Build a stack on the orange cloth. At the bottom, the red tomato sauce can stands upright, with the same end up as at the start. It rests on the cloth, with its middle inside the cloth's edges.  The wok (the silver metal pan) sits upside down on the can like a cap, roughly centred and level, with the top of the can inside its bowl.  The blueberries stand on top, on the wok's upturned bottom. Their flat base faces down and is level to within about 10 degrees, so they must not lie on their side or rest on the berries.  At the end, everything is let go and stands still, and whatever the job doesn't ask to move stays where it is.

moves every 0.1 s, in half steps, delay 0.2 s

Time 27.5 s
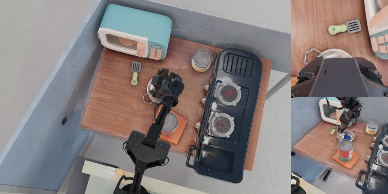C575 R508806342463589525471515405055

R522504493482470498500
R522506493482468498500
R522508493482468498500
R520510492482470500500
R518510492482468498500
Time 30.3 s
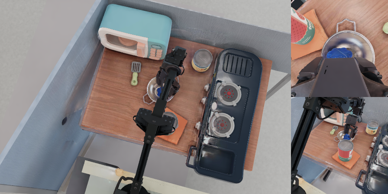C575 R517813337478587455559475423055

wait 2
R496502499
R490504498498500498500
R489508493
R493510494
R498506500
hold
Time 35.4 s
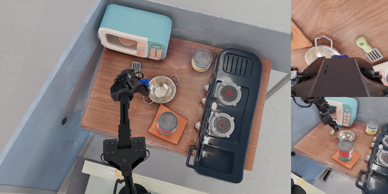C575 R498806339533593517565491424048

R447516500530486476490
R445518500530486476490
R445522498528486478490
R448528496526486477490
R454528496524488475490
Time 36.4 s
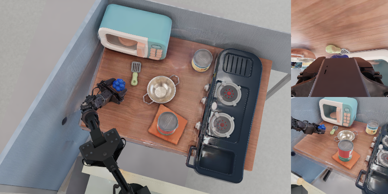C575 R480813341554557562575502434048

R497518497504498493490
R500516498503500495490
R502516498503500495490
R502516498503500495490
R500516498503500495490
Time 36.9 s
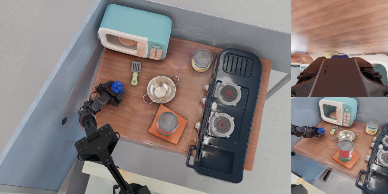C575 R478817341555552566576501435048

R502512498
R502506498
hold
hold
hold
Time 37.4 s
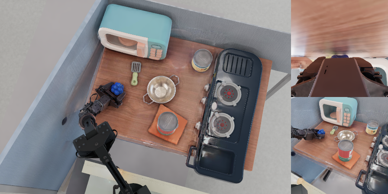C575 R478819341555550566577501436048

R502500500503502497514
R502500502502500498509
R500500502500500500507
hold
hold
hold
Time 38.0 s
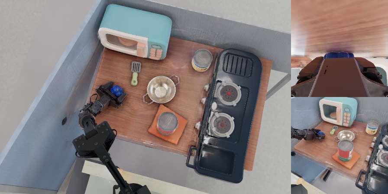C575 R479819341556549567576500435055

R499484496
R495468493
R494452488
R493442484502502498500
R513446480507506495500
R530456478510510494500
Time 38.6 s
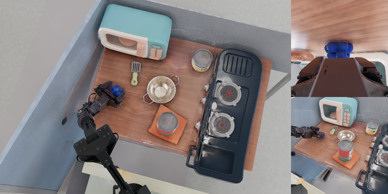C575 R478814340557549566576500435055

R554474478510514490500
R570486479513518487500
R556494488510514490500
R564498490509516490500
R576502491511518488500
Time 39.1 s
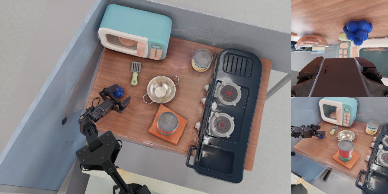C575 R485806334565538566571499430055

R574504488509518490500
R564512490506516491500
R553514492506514491500
R549516493504512493500
R543512493501512494500
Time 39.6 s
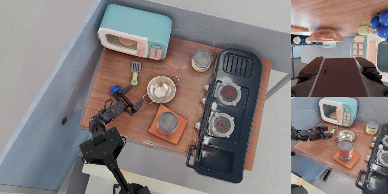C575 R497806332573527563565502424055

R536510494501510494500
R530510495503508497500
R526512496501506496500
R526514496501506496500
R526514496501508496500
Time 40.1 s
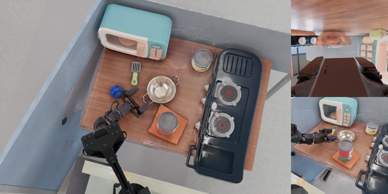C575 R501809332576523561562501422055

R526512496501508496500
R521508499
R518502500
R517500498
R517500498
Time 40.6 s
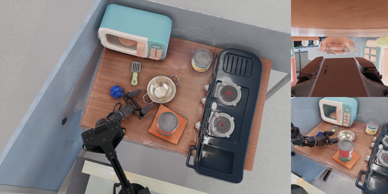C575 R503811331578521559561500421055

R515500499
R515498499
R511500498
R508500500
hold
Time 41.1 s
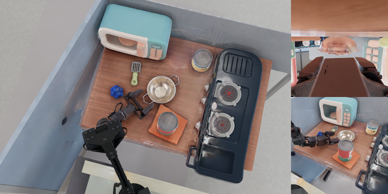C575 R504811331578521558560500420055

hold
hold
hold
R502504502
R505510505
R507514504498500502500
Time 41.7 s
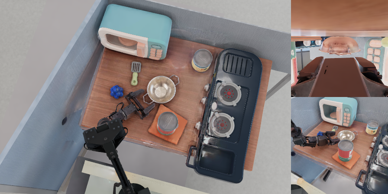C575 R505812331579521558559500420055

R505514503
R503512503
R502512502
R500512502
R498508502
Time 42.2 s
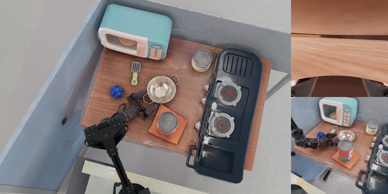C575 R507814331579521557559498419055

R498504502
R497502503
R497502503
hold
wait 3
R500500500500500500460
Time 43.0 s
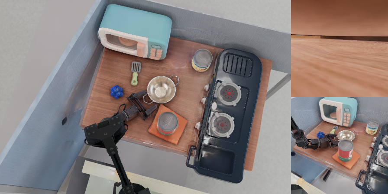C575 R507815331579521557559498419055

R500500500500500500460
R500500500500500500460
R500500500500500500464
R500500500500500500464
R500500500500500500464
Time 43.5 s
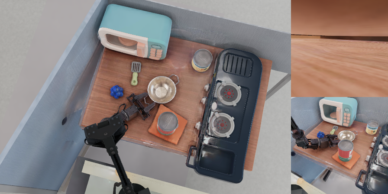C575 R507815331579521557559498419037

R500484500
R500468502498500498490
R500452502492498488490
R500440502488498483490
R502440500483500478490
R502442498482500473490
R503442497480500471490
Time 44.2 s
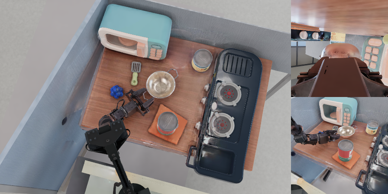C575 R506806333579518559561485422037

R501444494478502468490
R501442494478504468490
R501442494476506470490
R499440494478506472490
R497440495478506472490
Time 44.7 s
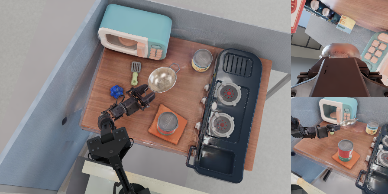C575 R507795333583509556553455429037

R498446491475506474490
R496452489475506476490
R497464479475506476490
R496472474472506477490
R499482469470506479490
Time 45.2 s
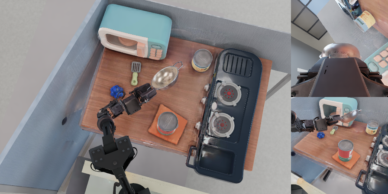C575 R508782331587500550533425443037

R497488467470502479490
R494492464466502478490
R492494463466502478490
R490492465468500478490
R492494465466500478490
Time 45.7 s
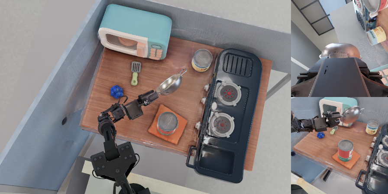C575 R510779324589497546514407465037

R491496467466500478490
R492498465466500478490
R493500468466500478490
R493502470466500480490
R493504470466500480490
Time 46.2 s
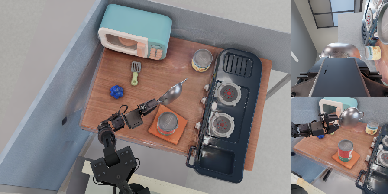C575 R510779317589494545495400496037

R493504470466500478490
R492504472467500476490
R494504472467500476490
R494506472466500478490
R494506472464500477490
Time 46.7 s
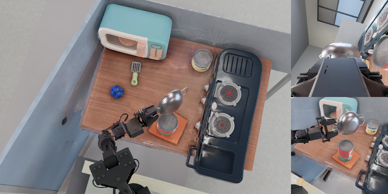C575 R511780312588491546477406525037

R494506474465498475490
R493506476467498474490
R493510478465500474490
R492512482465502475490
R493514486465502474490
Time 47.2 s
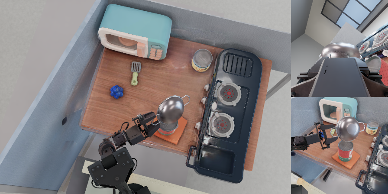C575 R511781307587488547463420548037

R494514488465502474490
R494516490463502473490
R494518490465504474490
R494520492465504474490
R491520494465506472490
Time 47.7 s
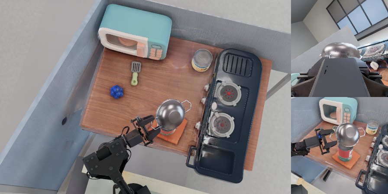C575 R511786305586485548451450572037

R491518496465506472490
R491520496465506474490
R491518494470504477490
R489516495478502481490
R488514497483502484490
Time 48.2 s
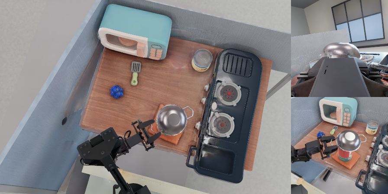C575 R511792304586482548450485585037

R490506498490500490490
R490506498492500492490
R490508498492500492490
R490510498492500490490
R490506498494498492490
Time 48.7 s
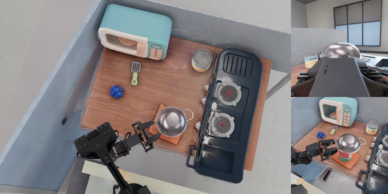C575 R511795303586480548451496587037

R490500498497498495490
R492496498
R492496500
R490496498
R492496498
R494496499
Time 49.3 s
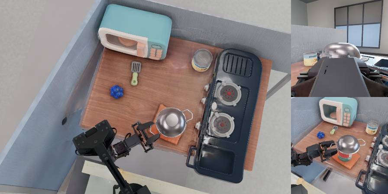C575 R510796303585480548451499587037

R496498501
hold
hold
hold
hold
